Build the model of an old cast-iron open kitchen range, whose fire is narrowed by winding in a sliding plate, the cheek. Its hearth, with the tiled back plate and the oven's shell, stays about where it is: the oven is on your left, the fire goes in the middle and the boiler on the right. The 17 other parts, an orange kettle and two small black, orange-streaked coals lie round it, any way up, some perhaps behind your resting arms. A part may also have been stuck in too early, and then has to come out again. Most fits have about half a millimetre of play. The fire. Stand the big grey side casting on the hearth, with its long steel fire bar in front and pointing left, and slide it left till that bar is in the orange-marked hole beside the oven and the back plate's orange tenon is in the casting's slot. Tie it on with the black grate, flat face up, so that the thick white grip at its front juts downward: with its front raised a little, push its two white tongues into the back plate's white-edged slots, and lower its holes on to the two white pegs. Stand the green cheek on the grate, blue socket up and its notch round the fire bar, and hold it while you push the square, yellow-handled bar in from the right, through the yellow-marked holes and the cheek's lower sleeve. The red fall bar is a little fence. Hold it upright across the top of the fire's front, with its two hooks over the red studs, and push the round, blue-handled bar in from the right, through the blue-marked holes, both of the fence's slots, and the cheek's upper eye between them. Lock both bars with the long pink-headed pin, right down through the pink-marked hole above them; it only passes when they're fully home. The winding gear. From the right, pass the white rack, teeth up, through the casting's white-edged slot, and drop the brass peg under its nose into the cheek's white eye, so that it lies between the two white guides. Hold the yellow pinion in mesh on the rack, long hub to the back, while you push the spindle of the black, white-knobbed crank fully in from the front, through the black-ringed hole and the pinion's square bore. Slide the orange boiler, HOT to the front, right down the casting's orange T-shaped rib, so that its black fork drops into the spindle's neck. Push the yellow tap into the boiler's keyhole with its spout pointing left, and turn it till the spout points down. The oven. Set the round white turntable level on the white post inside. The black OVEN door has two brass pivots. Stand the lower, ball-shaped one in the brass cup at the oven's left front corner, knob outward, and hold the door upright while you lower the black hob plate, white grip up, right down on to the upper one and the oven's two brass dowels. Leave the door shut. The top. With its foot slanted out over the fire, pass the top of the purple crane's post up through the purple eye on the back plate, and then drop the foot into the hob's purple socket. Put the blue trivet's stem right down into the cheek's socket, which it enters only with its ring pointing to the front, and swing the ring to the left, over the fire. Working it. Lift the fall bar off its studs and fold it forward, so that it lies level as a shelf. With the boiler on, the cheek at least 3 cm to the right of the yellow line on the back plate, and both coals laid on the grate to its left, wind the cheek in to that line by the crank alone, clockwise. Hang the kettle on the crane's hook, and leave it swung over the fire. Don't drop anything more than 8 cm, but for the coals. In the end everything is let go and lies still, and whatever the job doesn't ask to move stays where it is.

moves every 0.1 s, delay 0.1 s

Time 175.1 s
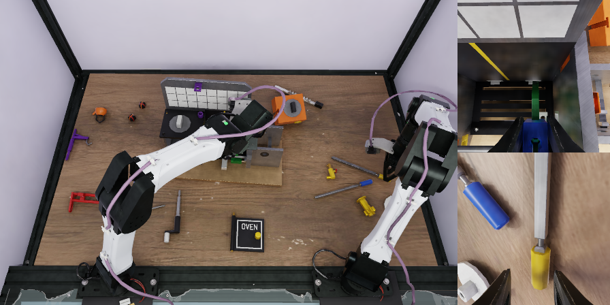C559 R622743369486594470542533585031 L508708387508577563600497491017

R501505502503500499500
R500506501
R500504501
R501503502503500499500
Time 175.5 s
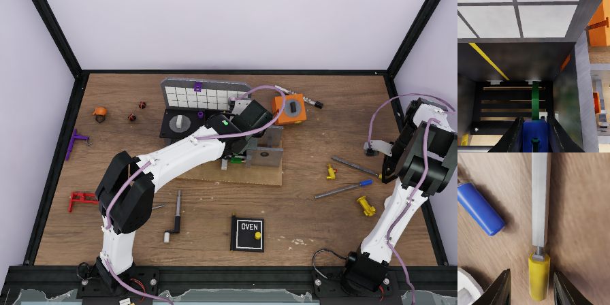C559 R622745369486595471542532585031 L508708387508577563600497491017

R501503501
R501503501
R501503501
R501503501
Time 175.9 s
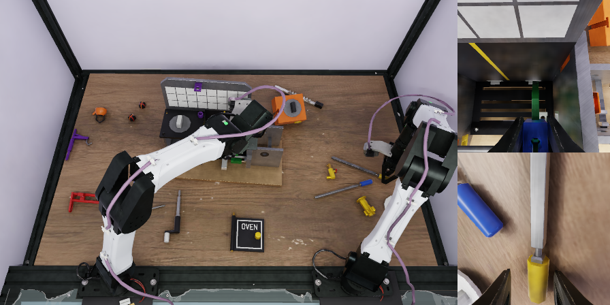C559 R622745369487595472542531585031 L508708387508577563600497491017

R501503501
R501503501
R500503501
R500503501
R500503501
R501502501502501500469
R501502501502501500469
R502491503502501500484
